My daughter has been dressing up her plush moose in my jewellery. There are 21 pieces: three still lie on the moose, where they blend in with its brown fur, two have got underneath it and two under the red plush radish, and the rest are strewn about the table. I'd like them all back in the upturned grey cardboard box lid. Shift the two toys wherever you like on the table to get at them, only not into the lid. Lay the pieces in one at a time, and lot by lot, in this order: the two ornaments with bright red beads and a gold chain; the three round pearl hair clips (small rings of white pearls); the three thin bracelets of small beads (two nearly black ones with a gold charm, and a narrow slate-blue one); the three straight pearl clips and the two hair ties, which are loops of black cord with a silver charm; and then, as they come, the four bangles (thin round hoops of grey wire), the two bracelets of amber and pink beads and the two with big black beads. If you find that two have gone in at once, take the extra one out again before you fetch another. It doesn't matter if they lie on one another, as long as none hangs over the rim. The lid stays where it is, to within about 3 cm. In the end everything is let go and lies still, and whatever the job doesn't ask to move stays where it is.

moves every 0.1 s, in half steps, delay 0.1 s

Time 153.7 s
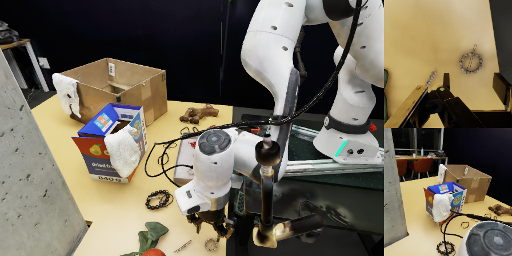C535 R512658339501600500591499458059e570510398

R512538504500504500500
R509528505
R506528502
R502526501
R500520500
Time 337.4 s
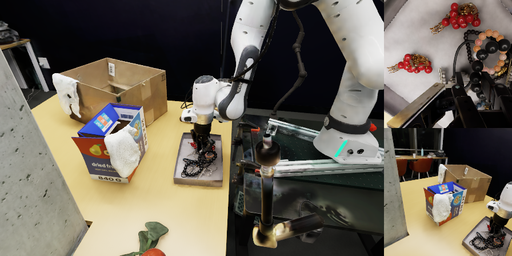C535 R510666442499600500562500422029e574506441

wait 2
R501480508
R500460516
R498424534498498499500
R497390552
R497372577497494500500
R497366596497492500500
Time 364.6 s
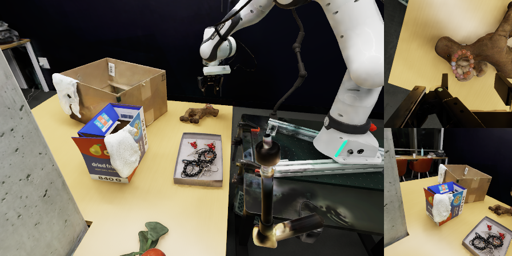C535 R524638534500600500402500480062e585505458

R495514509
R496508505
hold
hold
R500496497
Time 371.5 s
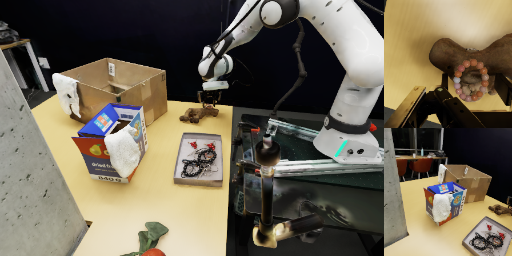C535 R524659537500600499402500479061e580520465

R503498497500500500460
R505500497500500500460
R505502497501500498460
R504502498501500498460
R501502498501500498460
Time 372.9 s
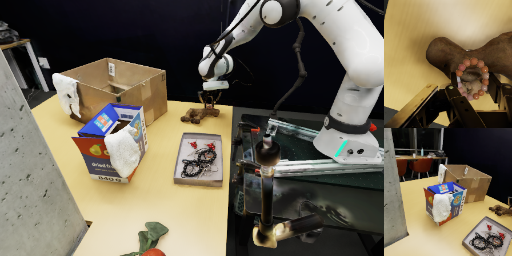C535 R524659536500600500402500479042e580519464

hold
R500488503
R500476503
R500448503
R502424501
R502408501
R503402500
R507424498
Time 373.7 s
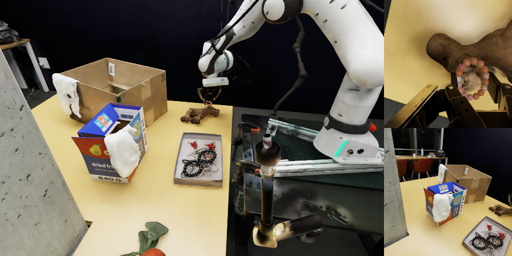C535 R523652537500600501402500479042e581515463

R510448498
R510470498
R508482499
R507486501
R505484504
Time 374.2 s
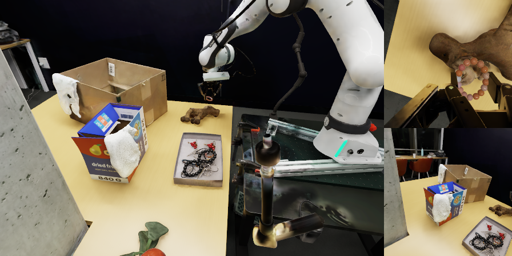C535 R524646536500600500402500479042e583511461

R502482504
R500484503
R497490503
R499496502
hold
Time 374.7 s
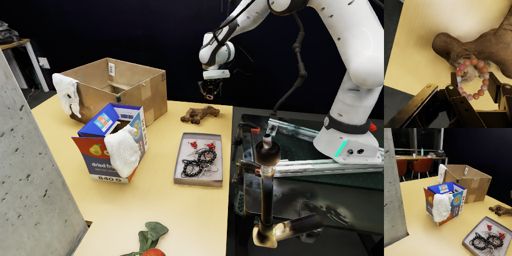C535 R524644536501600500402501479042e584509461

R499506502
R499506502
R499506502
R499506502
R499506502
R499506502
R499506502
R499504502
R497502503
R497502503
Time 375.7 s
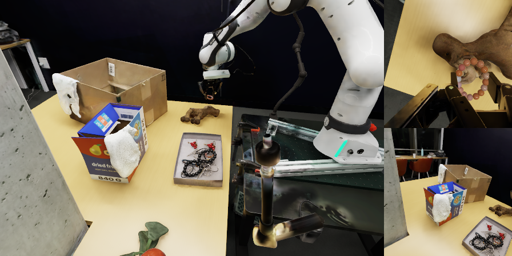C535 R524644536501600500402501479042e583510461

R496500505
R496500505
R496500505
R496500505
R493502484
R489504466
R483508438
R481510412502498501490
R483508404502496501490
R487502395502490501490
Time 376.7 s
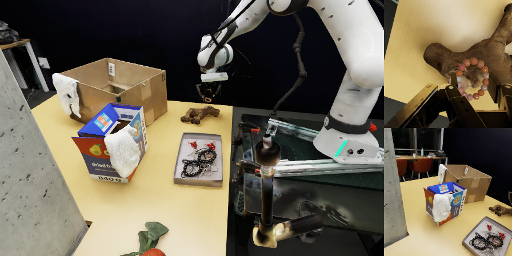C535 R521646530501600499402501479042e582509459

R491496393502486501490
R494490393502484501490
R501486416502488501490
R502486414502486501490
R502488412502486501490
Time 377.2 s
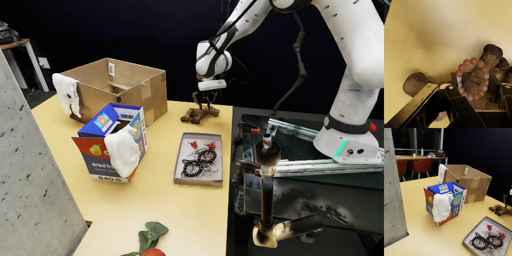C535 R516649513501600499404501471042e580507453

R498490401502482501490
R501490416502486501490
R501490413502486501490
R499490412502486501490
R498490403502484501490
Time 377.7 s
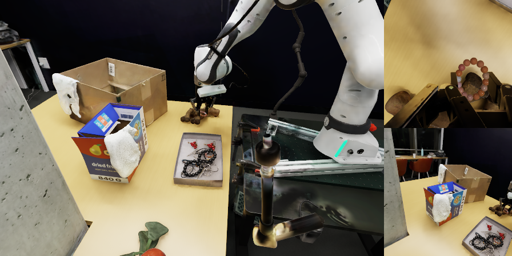C535 R513651499501600499408501462042e579504448

R502488422502486501490
R501490419502486501490
R499490415502484501490
R497492405502482501490
R502490422502486501490
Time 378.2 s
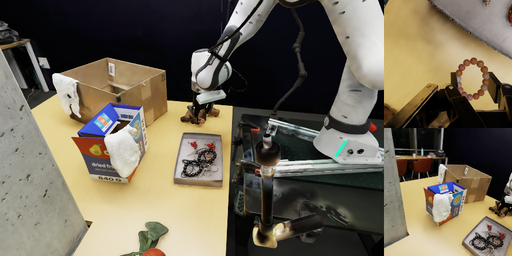C535 R509652485501600499412501453042e578503443

R501490419502486501490
R501490416500486503490
R497492408500484503490
R502490424502488501490
R502496424502486501490
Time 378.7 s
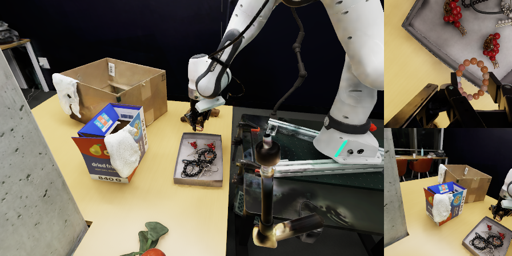C535 R506654470501600499417500445042e576502437

R500500420503484503490
R496506412503482503490
R501504429502486501490
R500512433502492501490
R500518443
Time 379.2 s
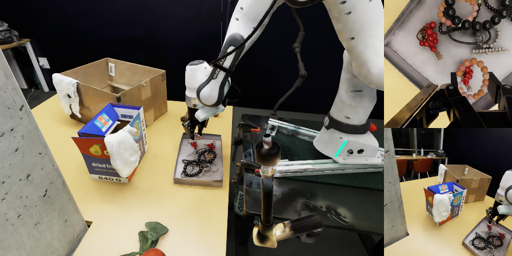C535 R503655455501600499422500437042e574503432

R500522449
R503520458
R502520463
R501518470
R500518474
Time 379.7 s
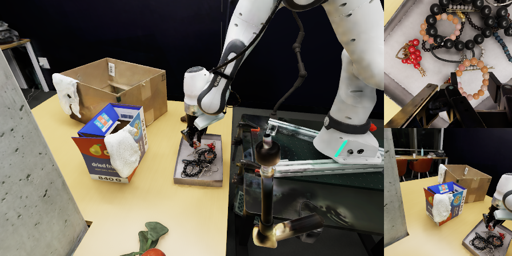C535 R503659447501600499423500436042e572504429

R499516479
R498514483
R497514485
R496512486
R496512486
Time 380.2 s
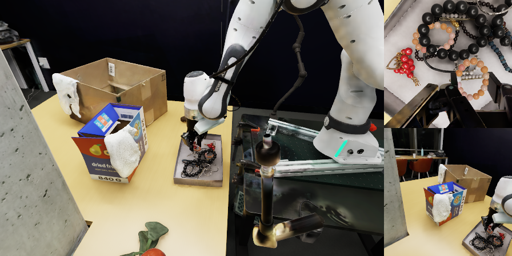C535 R503662443501600499423500436042e571506427

R496512486
R496508489502500501515
R496506492502500501515
R497502495500500503515
R497500497500500503509
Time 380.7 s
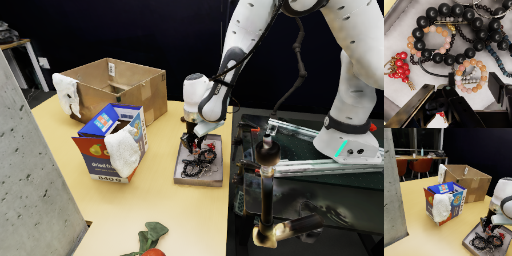C535 R502663442501600499423501436052e570507427

R500500497
hold
hold
hold
R504500498
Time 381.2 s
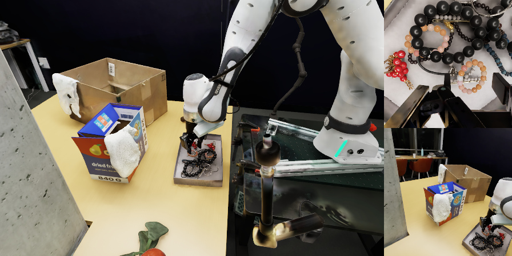C535 R501663442500600499423500436057e570507427

R504500498
R504500498
R504498498
R504498498
hold
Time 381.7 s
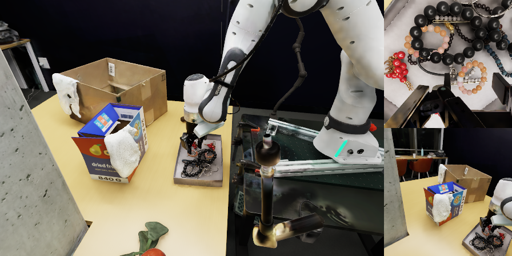C535 R502664442500600500423500436057e570508427

hold
hold
hold
hold
hold
hold
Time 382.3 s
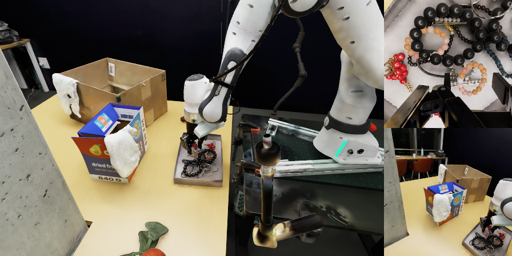C535 R502664441500600499423500436057e570507426

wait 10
R499480502
R500458500
R501426521501494498500
R506400541501488498500
R511416566500486497500
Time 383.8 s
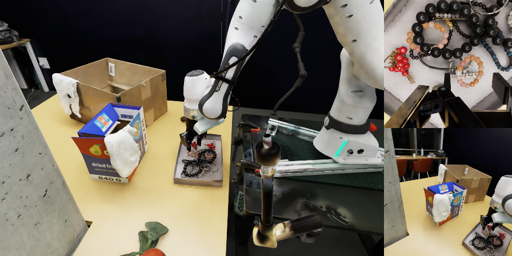C535 R501660442499600500424499436057e571505426

R516440585500484497500
R519470598498484496500
R517492578499488494500
R514504578499486494511
R506504579501484496511
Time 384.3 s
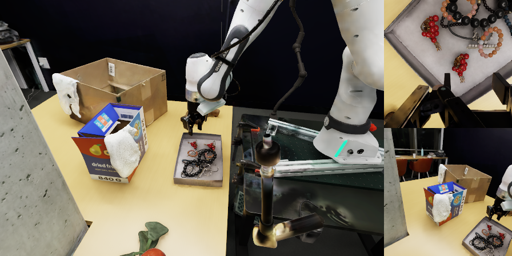C535 R502648456498600500429499430057e578498431

R500504590500482497509
R495506576500486497500
R494508580500486497500
R492512583498484496500
R491516593498482496500
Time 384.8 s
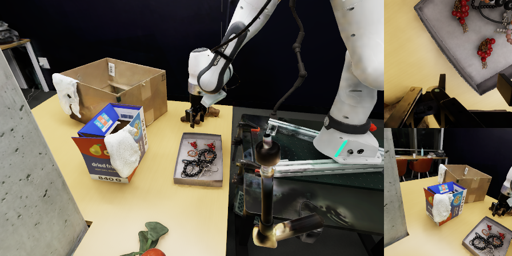C535 R505647471498600500435499424068e580498437

R488518578498486496500
R489518584500486497500
R489520586500486497500
R489518596500484497500
R489518581500486497500
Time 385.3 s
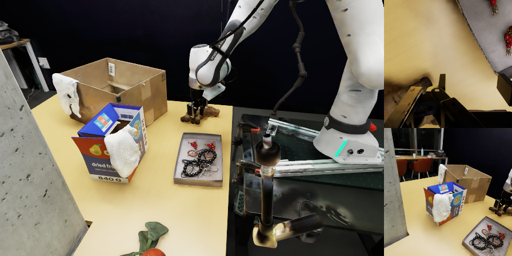C535 R506646485498600500442499419068e580500444

R491518585498486496500
R491520591498486496500
R491520601498484496500
R491520585500486497500
R491520588500488497500
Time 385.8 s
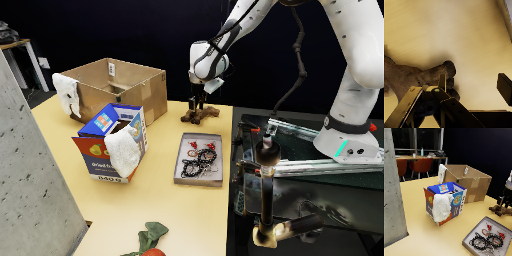C535 R506646500499600500448499414068e581504451

R491520591500486497500
R492520602500486497500
R492520586500488497500
R493522592500492497500
R493524595
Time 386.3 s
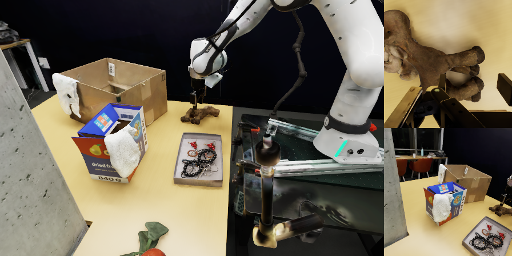C535 R507646514499600500454499411068e581509457

R493526595
R494542587
R495560573
R494558552
R492564535
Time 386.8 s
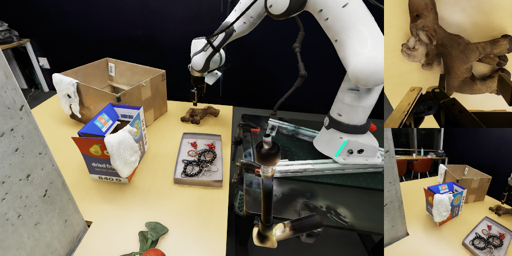C535 R507649527499600500456499410068e581515463

R491562524
R492550519
R494548521
R495544522
R494538523
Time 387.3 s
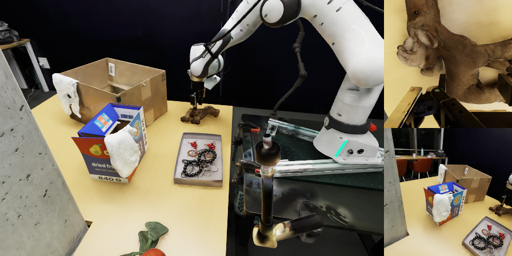C535 R507656527500600499456499410068e579521465

R495538522
R494538523
R495534522
R495532522
R495532522
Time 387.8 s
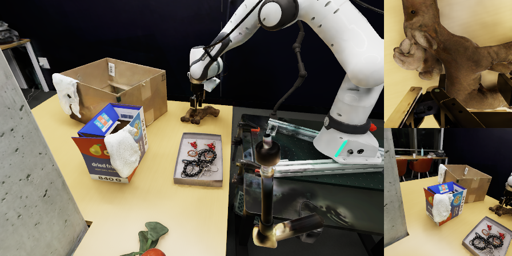C535 R507659527500600499456499410068e578523465

R494530523
R494530523
R494528523
R495528522
R495526522
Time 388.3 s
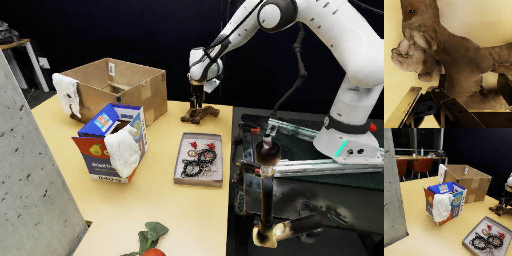C535 R507661527500600499456499410068e578525466

R495524522
R495522522
R495520522
R495520522
R496520520
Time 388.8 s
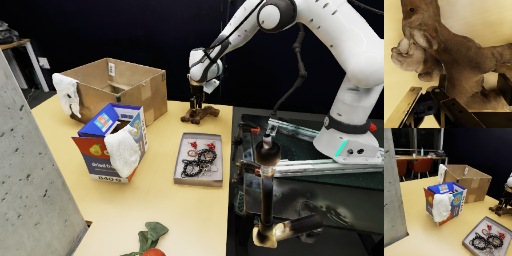C535 R507662528500600499457499410068e578526466

R499516514
R497508507
R496502502
R497496497
R498496496
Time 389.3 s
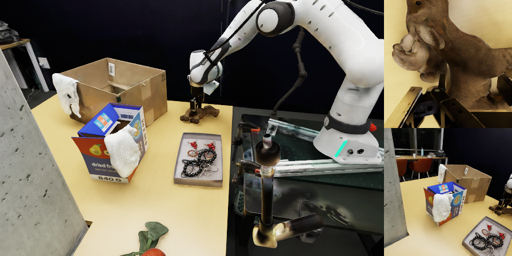C535 R506664531500600500457499410068e578529468

R503496497
R503496497
R504496498
R504496498
R504496498
R504496498
R504496498
R504496498
R504496498
R504496498
R504496498
R505496497
R505498497
R505498497
R505500497
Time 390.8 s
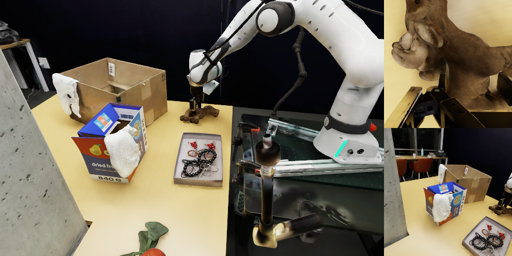C535 R506664531500600500456500410068e578529468

R503500497
hold
hold
hold
hold
R500500500500502500460
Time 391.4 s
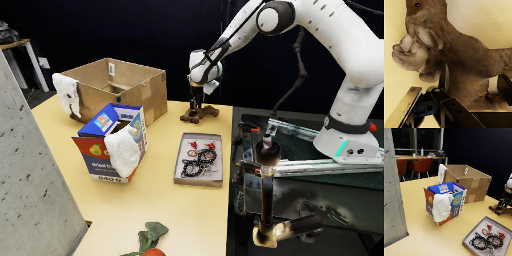C535 R506664530500600500456500410068e578528468

R500500500500502500460
R500500500500500500460
R500500500500500500460
R501502498498500499460
R500502500498500499460
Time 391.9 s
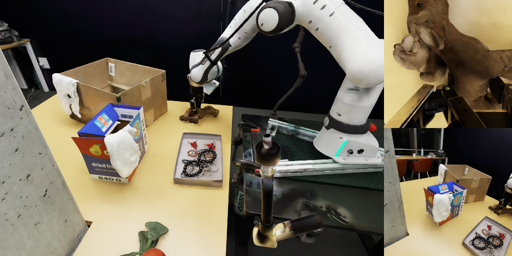C535 R506664530500600500456500410049e578528468

R500502500498500499460
hold
hold
hold
hold
hold
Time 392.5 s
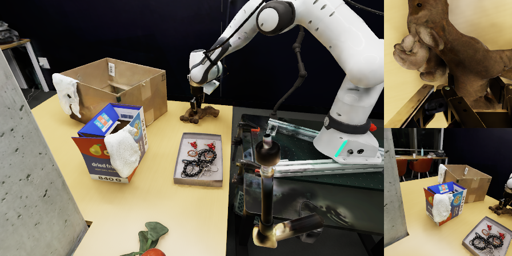C535 R507664530500600500456500410049e578528468

hold
R496502502
R496502502
R496502502
R496502502
R496502502
R496502502
R496504502
R497504500
R497504500
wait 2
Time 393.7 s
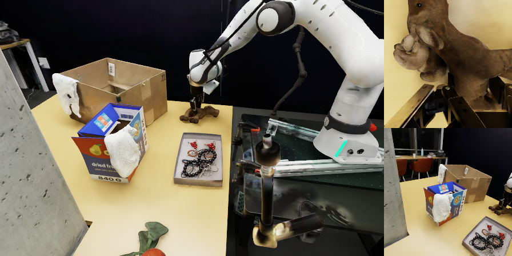C535 R506664530501600499456500410049e578528468

R498482499
R498462496
R486442476500514500490
R477424456500528500490
R467430430500542500490
R465444413498548499490
R483464425500538497490
